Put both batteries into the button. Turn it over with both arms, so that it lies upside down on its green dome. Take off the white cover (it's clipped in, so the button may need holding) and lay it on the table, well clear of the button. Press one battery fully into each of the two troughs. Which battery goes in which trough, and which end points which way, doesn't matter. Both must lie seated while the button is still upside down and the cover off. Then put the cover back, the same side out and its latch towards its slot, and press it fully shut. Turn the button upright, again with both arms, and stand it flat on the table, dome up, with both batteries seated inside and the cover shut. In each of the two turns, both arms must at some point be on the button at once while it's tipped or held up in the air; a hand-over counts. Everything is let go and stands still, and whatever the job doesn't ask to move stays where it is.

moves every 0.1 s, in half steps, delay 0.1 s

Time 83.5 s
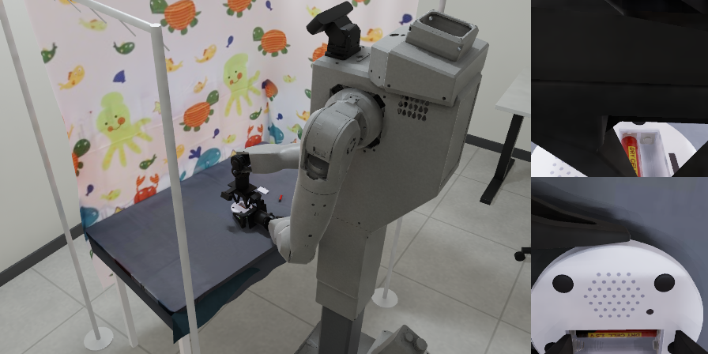C534 R474817657499600499425500566054e580745640 L472819655428511569569498573089e528755527 E500549

R503468500500500500510
R505446504500500500506
R510434515
R519432523
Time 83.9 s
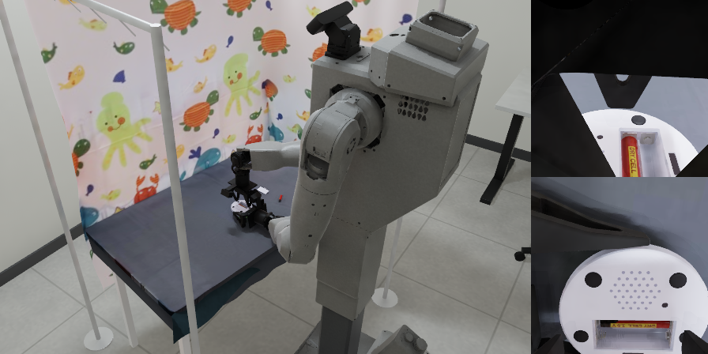C534 R476809654501600496425503566064e582745643 L472818655428511568569497573089e528755527 E500549

R526434526
R534442527
R544448530
R553460533500514507500
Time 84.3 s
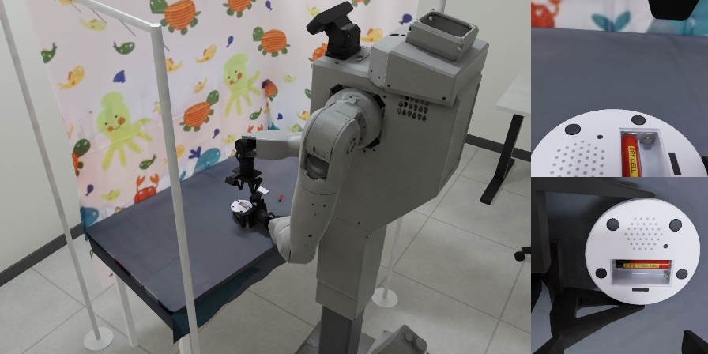C534 R480798657500600497424502565064e588743648 L472818655428511568569497573089e528755527 E500549

R562472535498528514500
R568490530496532515500
R575502522495530513500
R572510522495530513500
